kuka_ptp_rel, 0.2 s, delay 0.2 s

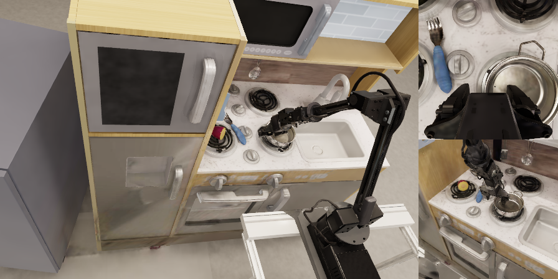R joints 6 27 30 4 8 -4, 348 36 48, 40 4 -91, 10 -100 0, 50. Camera -188 505 767, 56 -29 -78, -19 -96 22

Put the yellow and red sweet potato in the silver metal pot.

PTP_REL {A1 0.12, A2 -2.59, A3 -0.45, A4 -0.88, A5 3.82, A6 -0.34}
GRIP(50.7)
